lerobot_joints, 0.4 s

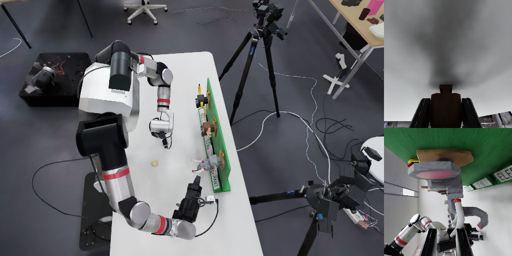R joints -21 -50 28 -51 16 -79 45, 310 -248 198, 41 91 -3, -3 -2 -100, 22. L joints -62 26 -100 -90 50 87 70, 135 181 31, -12 49 -86, -97 -25 0, 36. Camera 231 -695 1285, 7 57 -82, 99 -13 0
{"right_j1.pos": -20.6, "right_j2.pos": -49.7, "right_j3.pos": 28.2, "right_j4.pos": -51.3, "right_j5.pos": 16.2, "right_j6.pos": -78.9, "right_j7.pos": 44.9, "right_grip.pos": 25, "left_j1.pos": -62.4, "left_j2.pos": 26.0, "left_j3.pos": -99.8, "left_j4.pos": -89.5, "left_j5.pos": 49.6, "left_j6.pos": 86.5, "left_j7.pos": 69.9, "left_grip.pos": 41}

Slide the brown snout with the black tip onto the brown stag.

{"right_j1.pos": -20.6, "right_j2.pos": -49.7, "right_j3.pos": 28.2, "right_j4.pos": -51.3, "right_j5.pos": 16.2, "right_j6.pos": -78.9, "right_j7.pos": 44.9, "right_grip.pos": 25, "left_j1.pos": -62.6, "left_j2.pos": 26.6, "left_j3.pos": -99.6, "left_j4.pos": -91.2, "left_j5.pos": 49.8, "left_j6.pos": 87.4, "left_j7.pos": 69.4, "left_grip.pos": 0}
